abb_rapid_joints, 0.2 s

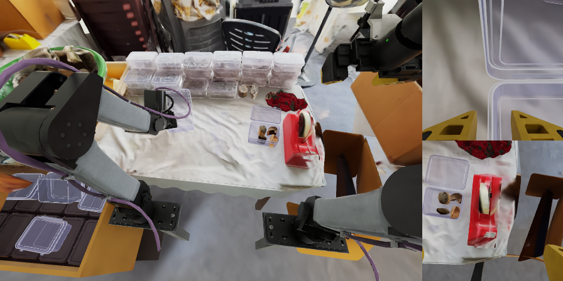R joints -14 78 97 -84 -5 -12, 275 -279 304, 43 -1 -90, 0 -100 1, 93. L joints -2 90 30 16 -12 -10, 363 253 40, 70 18 -69, 24 -97 -1, 23. Camera -87 -14 550, 57 11 -82, 11 -99 -6
T_ROB_R: MoveAbsJ [-13.6,78.2,96.9,-83.7,-5.3,-12.3], vmax, fine, tool0;
T_ROB_R: g_MoveTo 93.0;
T_ROB_L: MoveAbsJ [-1.7,90.5,29.7,16.4,-11.5,-10.4], vmax, fine, tool0;
T_ROB_L: g_MoveTo 22.7;

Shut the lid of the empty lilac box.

T_ROB_L: MoveAbsJ [-1.8,88.4,30.7,13.0,-11.5,-10.4], vmax, fine, tool0;
T_ROB_L: g_MoveTo 24.3;
